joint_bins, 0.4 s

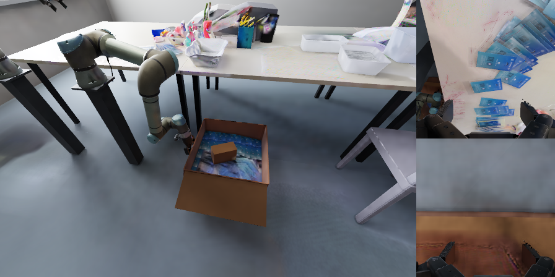R joints -14 8 91 -203 -88 -11, 13 -842 -511, -1 -23 -97, 100 -4 0, 87. L joints 63 -100 119 -128 -121 56, 416 93 274, 3 -57 -82, 100 6 0, 88. Camera -739 -1131 450, 68 15 -72, 20 -98 -2

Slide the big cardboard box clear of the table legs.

128 128 128 131 128 128 255 128 128 128 128 128 128 254
